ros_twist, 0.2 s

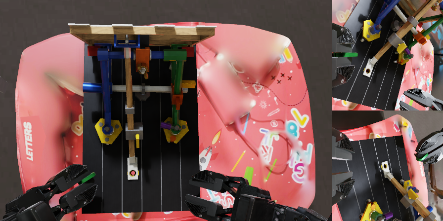R 236 -113 74, 20 72 -67, 97 -26 0, 22. L 266 113 97, 43 -60 -67, -87 -49 -11, 7. Camera 301 7 858, 14 -8 -99, -1 -100 8

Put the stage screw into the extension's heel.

right_twist: {linear: {x: 0.000, y: 0.000, z: 0.000}, angular: {x: 0.00, y: 0.00, z: 0.00}}
right_gripper: {position: 0.022}
left_twist: {linear: {x: 0.018, y: -0.114, z: 0.033}, angular: {x: -0.55, y: -0.26, z: 0.25}}
left_gripper: {position: 0.000}
